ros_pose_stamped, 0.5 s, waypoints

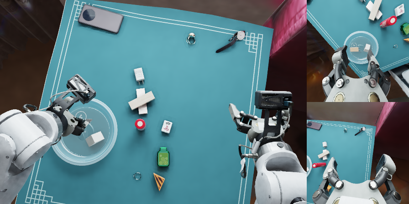R 454 -248 265, 79 12 -61, 14 -99 0, 121. L 361 212 193, 35 -15 -92, -55 -83 -7, 55. Camera 305 -8 948, 16 3 -99, 17 -99 0
right_pose: {position: {x: 0.4541, y: -0.2482, z: 0.2648}, orientation: {x: -0.894, y: -0.064, z: -0.443, w: 0.033}}
right_gripper: {position: 0.1206}
left_pose: {position: {x: 0.3605, y: 0.2120, z: 0.1926}, orientation: {x: 0.937, y: -0.291, z: 0.194, w: 0.022}}
left_gripper: {position: 0.0554}

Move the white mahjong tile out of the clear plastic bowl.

left_pose: {position: {x: 0.2966, y: 0.1959, z: 0.0771}, orientation: {x: 0.899, y: -0.437, z: 0.001, w: -0.001}}
left_gripper: {position: 0.0540}
